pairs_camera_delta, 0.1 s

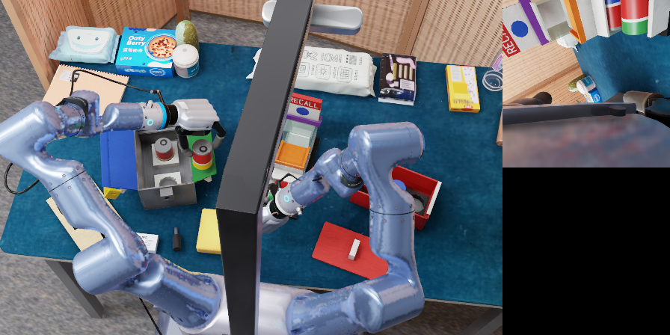R 21 56 1440, -4 -59 81, -38 75 54, 75, tips -23 60 137, -29 152 136, -29 83 76, -47 87 73, -63 88 64. L -115 -43 1445, 13 85 52, 90 -32 30, 46, tips 33 77 135, 38 141 134, 36 85 76, 53 87 71, 71 91 66. Camera 1463, 0 -48 -87

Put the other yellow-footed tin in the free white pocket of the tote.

R: position x=+1 y=+2 z=+1 rotation rx=-3.0 ry=-1.5 rz=+6.1 grip=+7 middle middle_x=+0 middle_y=+0 middle_z=+0 ring ring_x=+0 ring_y=+0 ring_z=+0 little little_x=+0 little_y=+0 little_z=+0 | L: position x=-33 y=+2 z=+7 rotation rx=+2.4 ry=-0.7 rz=-3.0 grip=-26 thumb thumb_x=+0 thumb_y=+0 thumb_z=+0 index index_x=+0 index_y=+1 index_z=+0
